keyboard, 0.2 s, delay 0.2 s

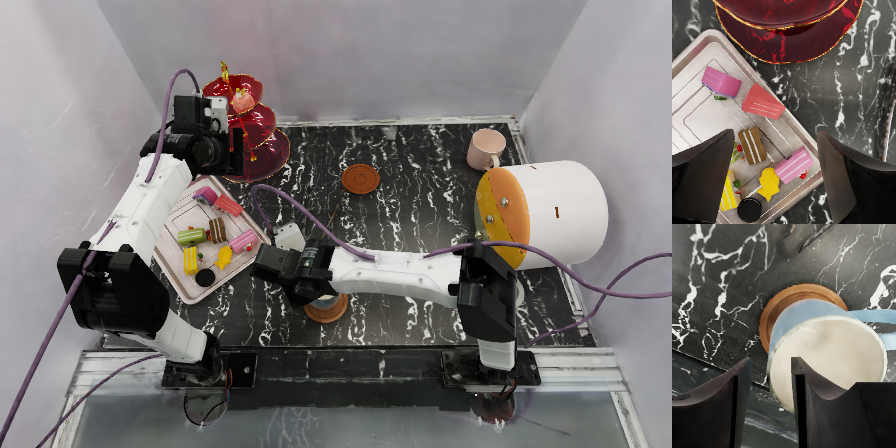R -82 744 272, -20 89 40, 88 -2 48, 31. L -275 639 538, -4 73 68, 100 5 0, 67. Camera 848, -2 86 51, 100 2 0

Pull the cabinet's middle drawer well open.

R> r11 x1 L> a6 f16 s23 k3 e2
